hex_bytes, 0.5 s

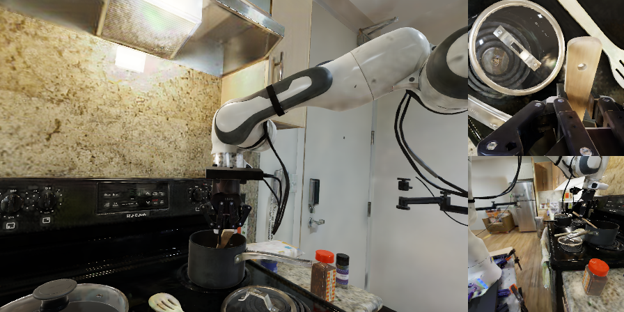R -11 198 609, 4 99 -16, -99 2 -15, 24. Camera 417, 0 -3 100, 100 -6 0

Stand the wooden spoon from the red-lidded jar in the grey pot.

7F5807833800800800FFD
